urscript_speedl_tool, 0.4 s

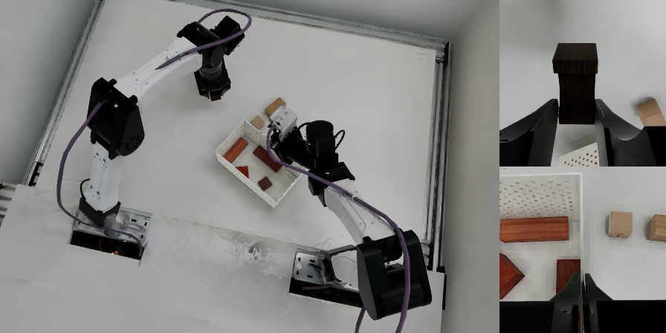R 59 884 309, -67 48 56, 66 3 75, 2. L -95 899 466, -9 96 25, 96 2 27, 29. Camera 998, 0 96 27, 100 0 0

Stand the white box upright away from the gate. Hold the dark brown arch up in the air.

speedl(in_tool([0.033, -0.008, 0.021, -0.04, -0.01, -0.15]), a=5) # right
rq_move(255) # right
speedl(in_tool([0.001, -0.071, 0.006, 0.01, -0.01, 0.00]), a=5) # left
rq_move(216) # left
